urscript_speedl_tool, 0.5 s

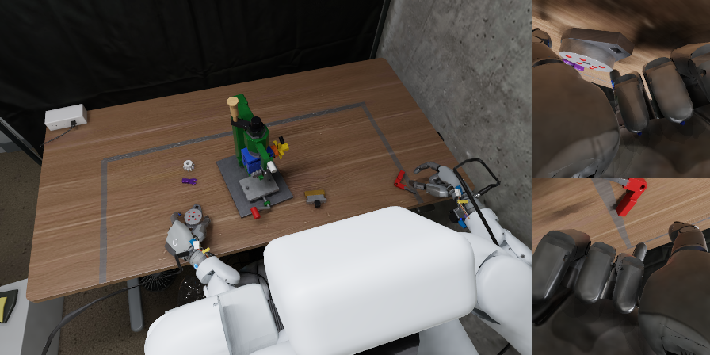R 473 902 576, -59 71 38, -55 0 -84, 33, tips -64 -141 233, -60 -184 233, -30 -144 134, -9 -147 131, 10 -154 122. L -239 981 467, 9 75 65, -99 0 14, 78, tips -72 124 225, -72 217 226, -30 153 127, -9 155 124, 10 161 115. Camera 993, 0 84 54, 100 0 0

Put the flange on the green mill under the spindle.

speedl(in_tool([0.000, 0.000, 0.000, 0.00, 0.00, 0.00]), a=5) # right
rq_move(161) # right
set_thumb([0.000, 0.000, 0.000]) # right
set_index([0.000, 0.000, 0.000]) # right
set_middle([0.000, 0.000, 0.000]) # right
set_ring([0.000, 0.000, 0.000]) # right
set_little([0.000, 0.000, 0.000]) # right
speedl(in_tool([-0.001, -0.001, -0.001, 0.00, 0.00, 0.00]), a=5) # left
rq_move(155) # left
set_thumb([0.011, 0.027, 0.001]) # left
set_index([0.009, -0.023, 0.002]) # left
set_middle([0.000, 0.000, 0.000]) # left
set_ring([0.000, 0.000, 0.000]) # left
set_little([0.000, 0.000, 0.000]) # left
